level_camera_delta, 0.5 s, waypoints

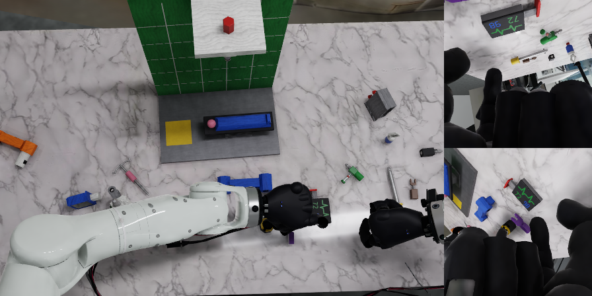R 332 1017 137, 1 99 13, 100 -1 -1, 20, tips -13 -143 195, -2 -163 187, -30 -137 94, -13 -136 82, 2 -128 80. L 182 1036 148, 34 91 -25, 89 -23 39, 26, tips -33 149 185, -22 174 181, -29 139 85, -18 136 76, 1 130 70. Camera 1124, 0 96 29, 100 0 0

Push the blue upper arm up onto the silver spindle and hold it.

R500500500500500500502t501500500i500501500 L481490536486460486505i500500500
